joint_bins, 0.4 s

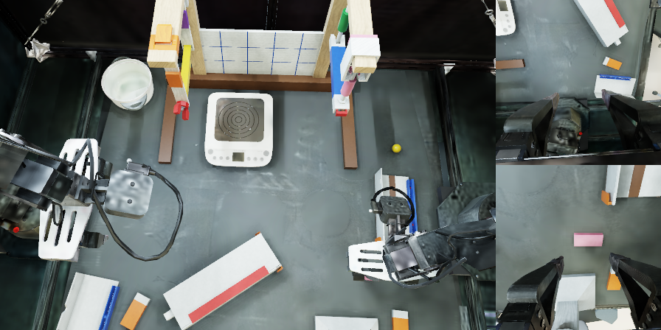R joints 19 -8 44 0 51 112, -100 -217 61, 0 2 -100, -3 -100 -2, 60. L joints -18 -27 17 2 90 -18, -58 239 279, -1 -16 -99, -100 1 1, 59. Camera -183 23 836, 36 2 -93, 5 -100 0

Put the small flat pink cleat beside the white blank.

128 127 129 128 127 127 255 128 128 128 128 128 128 255
